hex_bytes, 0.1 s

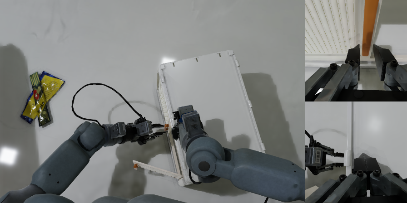R 88 1181 233, -13 87 48, 97 0 26, 0. L 43 1370 234, 83 53 18, 21 0 -98, 19. Camera 1463, 0 97 24, 100 0 0

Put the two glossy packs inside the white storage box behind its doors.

7FE8087FF7F67F97FAFFF8007FC8067FE811801FFF
